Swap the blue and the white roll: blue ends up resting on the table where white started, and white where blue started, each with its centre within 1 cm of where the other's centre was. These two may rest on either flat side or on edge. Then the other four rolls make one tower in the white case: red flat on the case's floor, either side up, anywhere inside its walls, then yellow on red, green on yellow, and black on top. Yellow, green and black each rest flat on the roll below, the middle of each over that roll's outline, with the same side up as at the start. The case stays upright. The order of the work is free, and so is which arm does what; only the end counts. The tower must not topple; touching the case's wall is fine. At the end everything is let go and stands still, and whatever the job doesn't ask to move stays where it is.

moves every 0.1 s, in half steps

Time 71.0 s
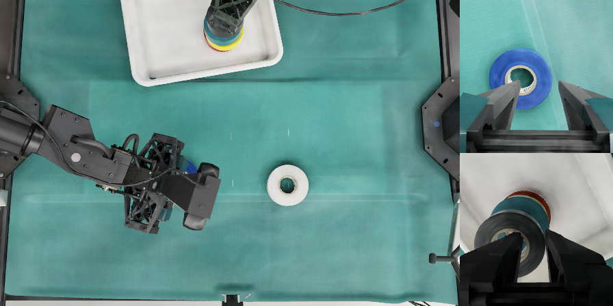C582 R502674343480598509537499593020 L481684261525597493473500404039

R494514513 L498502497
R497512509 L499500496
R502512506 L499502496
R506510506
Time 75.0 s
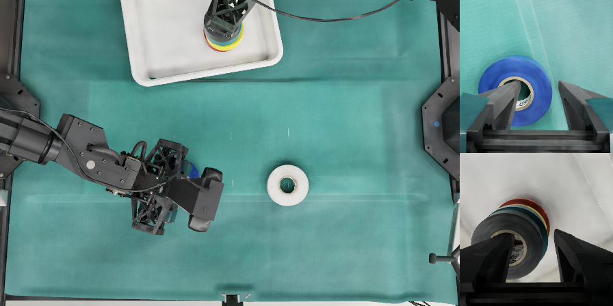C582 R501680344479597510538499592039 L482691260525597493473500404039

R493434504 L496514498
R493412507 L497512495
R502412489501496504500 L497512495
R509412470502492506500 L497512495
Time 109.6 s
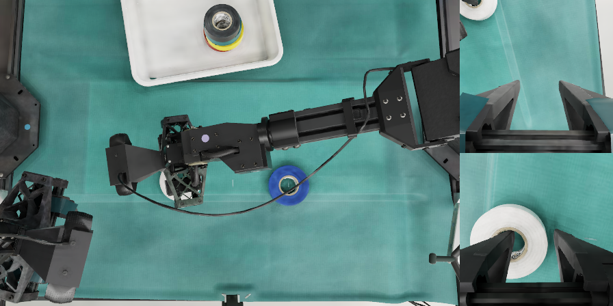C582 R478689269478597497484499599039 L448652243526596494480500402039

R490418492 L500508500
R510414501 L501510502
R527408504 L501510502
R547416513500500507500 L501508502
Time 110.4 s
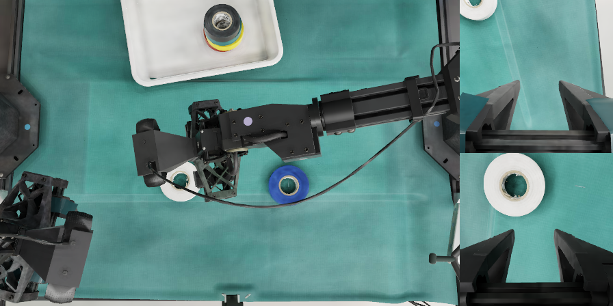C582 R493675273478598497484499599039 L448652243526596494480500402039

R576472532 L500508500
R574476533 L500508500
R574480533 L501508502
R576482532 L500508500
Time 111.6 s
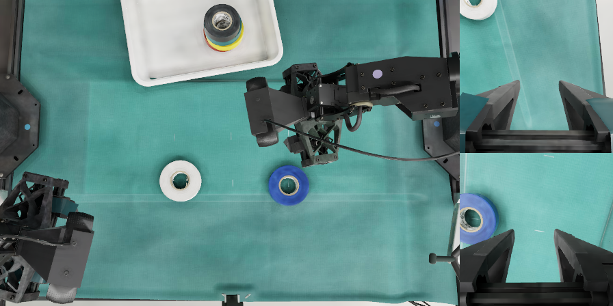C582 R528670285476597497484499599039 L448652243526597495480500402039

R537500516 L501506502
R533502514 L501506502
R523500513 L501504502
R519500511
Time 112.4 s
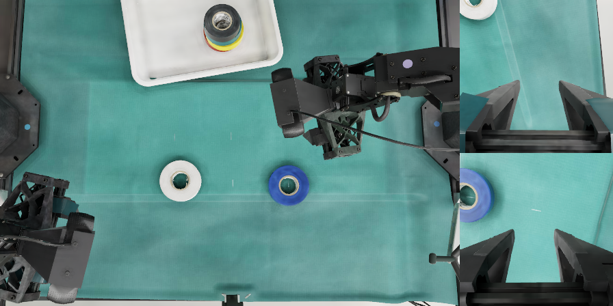C582 R536669288476597497484499599039 L448653243525597495480500402039

R512502507
R508504504
R505504504
R503506505
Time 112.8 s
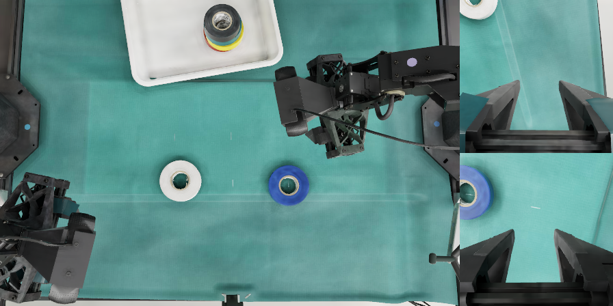C582 R537669288475597497484499599039 L448653243525597496480501402039

R503504505
R505506504
R503504505
R505506504
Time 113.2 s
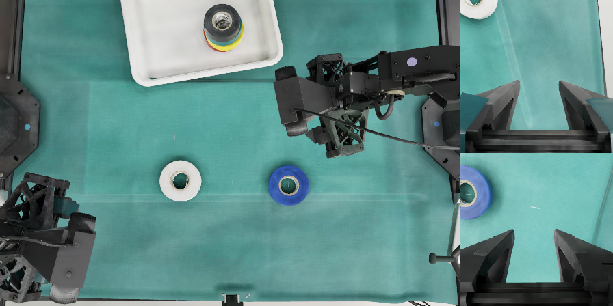C582 R537669288475597497484499599039 L448653243525597496480501402039

R504504502
R502502503
R505506504
R502504503
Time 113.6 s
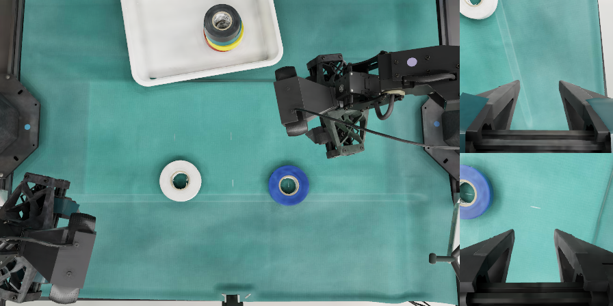C582 R537669288475597497484499599039 L448653243525597496480501402039

R502504503
R502504503
R504504502
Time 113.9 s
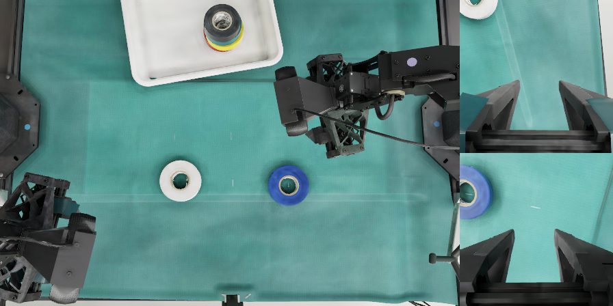C582 R537669288475597497484499599039 L448653243525597496480501402039

R504504502
R503504505
R502504503
hold
R505504504
R502504503
R503506505
R503504505
R502504503
R502504503
R502504503
R502504503
R502504503
R501502504
R503504505
R502504503
R502504503
R502504503
R502504503
R502504503
done
